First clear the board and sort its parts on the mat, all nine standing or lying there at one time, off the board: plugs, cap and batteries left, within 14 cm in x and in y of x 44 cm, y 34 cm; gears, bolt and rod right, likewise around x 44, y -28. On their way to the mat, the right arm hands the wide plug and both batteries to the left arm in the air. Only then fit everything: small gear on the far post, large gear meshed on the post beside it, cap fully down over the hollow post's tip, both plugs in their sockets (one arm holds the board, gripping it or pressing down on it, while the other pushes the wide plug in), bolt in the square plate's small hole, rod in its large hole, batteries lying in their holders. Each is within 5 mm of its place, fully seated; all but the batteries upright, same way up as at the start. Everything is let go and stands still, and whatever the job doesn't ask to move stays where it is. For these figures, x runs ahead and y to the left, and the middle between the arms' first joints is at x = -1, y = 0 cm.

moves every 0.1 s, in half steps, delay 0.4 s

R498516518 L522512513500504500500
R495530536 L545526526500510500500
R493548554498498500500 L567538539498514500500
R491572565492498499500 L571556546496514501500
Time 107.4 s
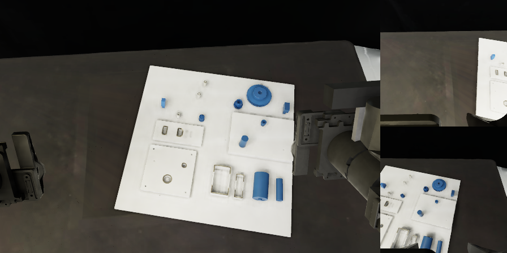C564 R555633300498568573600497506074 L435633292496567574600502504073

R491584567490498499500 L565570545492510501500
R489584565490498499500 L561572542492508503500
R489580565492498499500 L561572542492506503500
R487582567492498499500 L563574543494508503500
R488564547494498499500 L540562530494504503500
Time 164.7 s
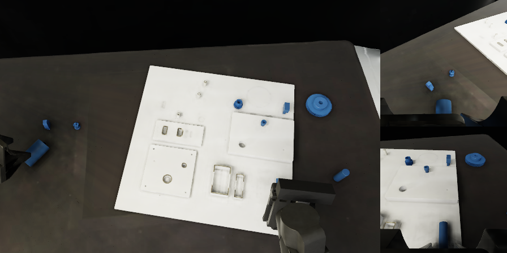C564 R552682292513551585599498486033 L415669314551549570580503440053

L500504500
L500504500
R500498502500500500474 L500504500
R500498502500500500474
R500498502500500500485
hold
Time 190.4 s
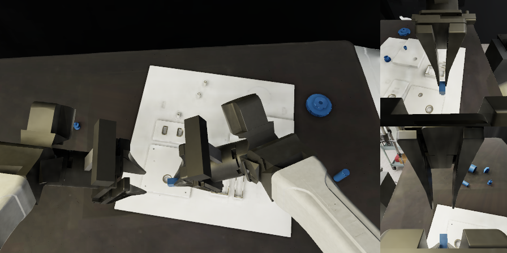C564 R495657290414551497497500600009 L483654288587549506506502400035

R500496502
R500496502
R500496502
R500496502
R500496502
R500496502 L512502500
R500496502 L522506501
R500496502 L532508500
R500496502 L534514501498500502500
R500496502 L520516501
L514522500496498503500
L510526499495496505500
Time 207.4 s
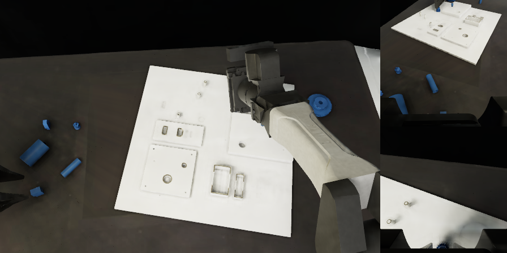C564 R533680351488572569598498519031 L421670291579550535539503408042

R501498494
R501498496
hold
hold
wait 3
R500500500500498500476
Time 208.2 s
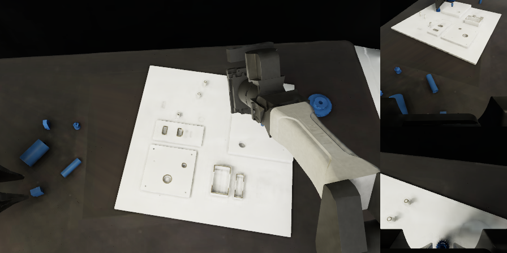C564 R533679350488572568598498519031 L421670291579550535539503408042

R500500500500500500476
R500500500500500500489
hold
hold
hold
R498480500
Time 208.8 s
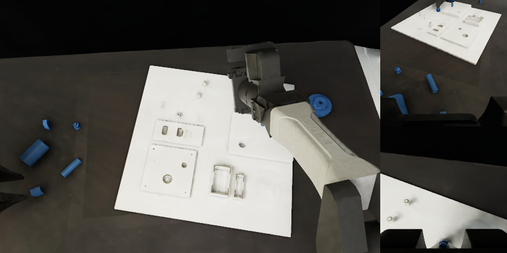C564 R533679350488572568598498519011 L421670291579550535539503408042

R500460500
R506420499
R512388498502502500500
R540408485500508500500
R566446471498514500500
R585494455492520499500
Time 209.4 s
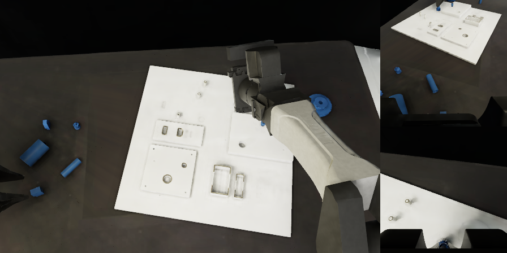C564 R533675350488573567598498519011 L421670291579550535539503408042

R592536448486522498500
R588558445484520498500
R583556451486520498500
R559540466492516499500
R560526474500516500500
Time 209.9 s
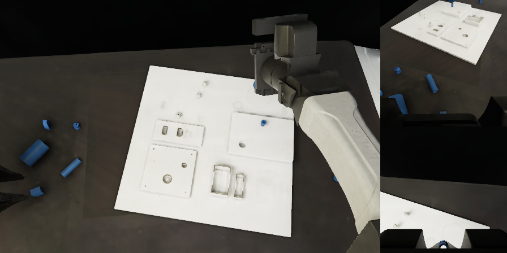C564 R545657348493569573599498511011 L421670291579550535539503408042

R564520474502516500500
R578524472502520500500
R563520484504516501500
R561524484504516501500
R561526482504516501500
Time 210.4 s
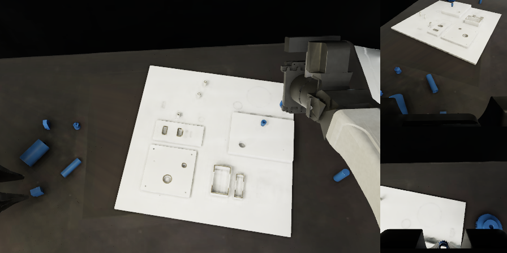C564 R559663339501574568600498501011 L421670291579550535539503408042

R572528475504518501500
R557522483504514501500
R544536488504512501500
R527546494504508501500
R521552493502506500500
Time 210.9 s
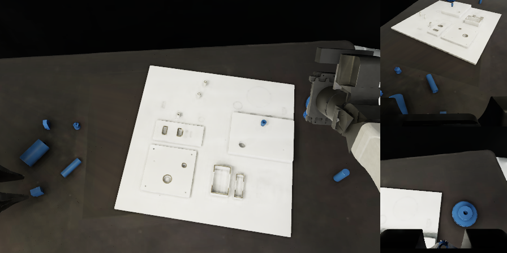C564 R574665334509574567599498489011 L421670291579550535539503408042

R517554496
R512552504
R503554506
R501554504
R500556502
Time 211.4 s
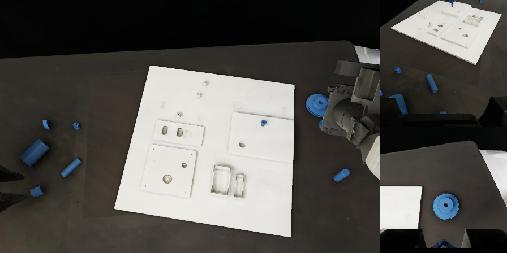C564 R581670331513574566598498483011 L421670291579550535539503408042

R500562500
R498568498
R499572496
R499576494494500501500
R499574494494500501500
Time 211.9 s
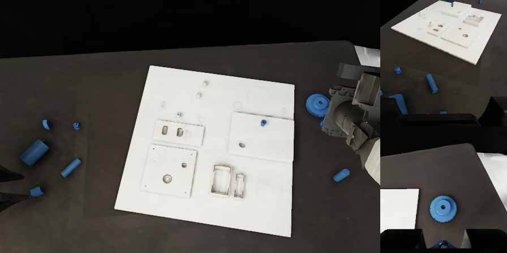C564 R582671332514571569598498482011 L421670291579550535539503408042

R499568494492500501500
R499560496492500501500
R499556496494500501500
R499554496494500501500
R499554494494500501500
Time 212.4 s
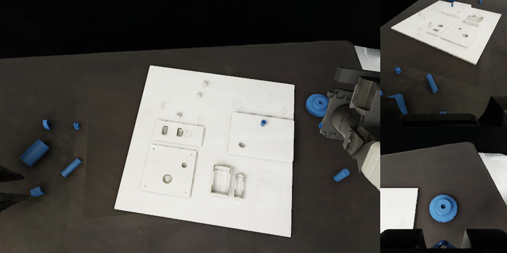C564 R582674332514570570598498482011 L421670291579550535539503408042

R499550492492500501500
R499534492494500501500
R500510500
hold
hold
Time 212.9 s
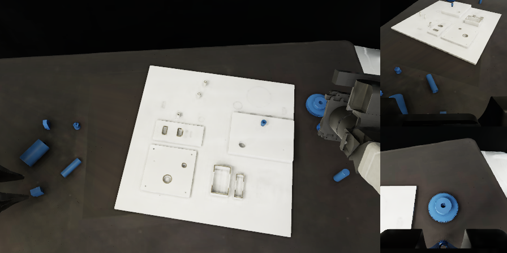C564 R582680331514572568598498482011 L421670291579550535539503408042

hold
hold
hold
R500502498498500500525
R500502498498500500525
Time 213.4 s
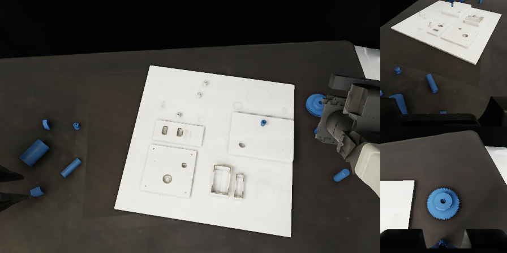C564 R582681332514572568598498482011 L421670291579550535539503408042

R500502498498500500516
hold
hold
hold
hold
hold
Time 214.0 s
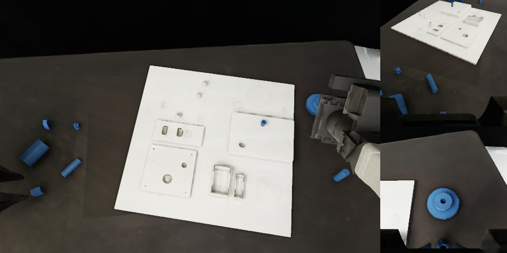C564 R582681332514572568598498482034 L421670291579550535539503408042

R498480498
R498462498
R488428498500498500500
R477390503504496501500
R449390503508488499500
R424402498510482499500
R402428491508476499500
R395454486506474501500
